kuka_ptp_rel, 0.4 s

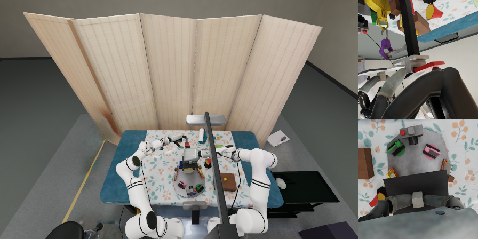R joints 93 -50 -2 -93 -119 37 29, 381 -1 283, 2 0 -100, 9 100 0, 15, tips 2 97 111, -11 115 141, -15 84 77, -31 79 71, -50 84 67. L joints -77 -68 0 -57 112 42 -78, 520 33 289, -43 -77 -47, 81 -56 17, 40, tips 27 93 125, 49 125 141, 39 79 81, 55 75 68, 71 79 61. Camera -112 74 1216, 70 -1 -72, -2 -100 -1

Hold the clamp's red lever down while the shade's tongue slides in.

R: PTP_REL {A1 0.66, A2 -1.57, A3 -0.87, A4 3.24, A5 -1.04, A6 1.27, A7 1.98}
R: GRIP(0.0)
L: PTP_REL {A1 0.00, A2 0.00, A3 0.00, A4 -0.05, A5 0.00, A6 -0.06, A7 0.04}
L: GRIP(46.1)
